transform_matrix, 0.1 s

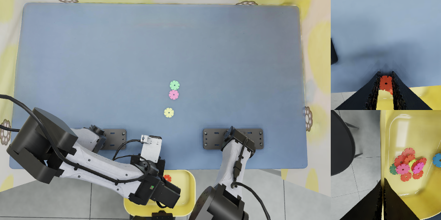R -255 10 -48, 31 6 -95, 95 0 31, 3. L -68 49 14, 22 -2 -98, -15 -99 -2, 23. Camera -3 -13 847, 12 1 -99, 0 -100 -1
right matrix: -0.021 0.951 0.309 -0.255 0.998 0.003 0.058 0.010 0.054 0.310 -0.949 -0.048; gripper: 0.003
left matrix: 0.964 -0.154 0.217 -0.068 -0.154 -0.988 -0.018 0.049 0.218 -0.016 -0.976 0.014; gripper: 0.023

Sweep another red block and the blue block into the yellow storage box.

right matrix: -0.020 0.951 0.308 -0.256 0.998 0.002 0.057 0.010 0.054 0.309 -0.950 -0.048; gripper: 0.000
left matrix: 0.948 -0.265 0.179 -0.100 -0.268 -0.963 -0.009 0.053 0.175 -0.039 -0.984 0.022; gripper: 0.022
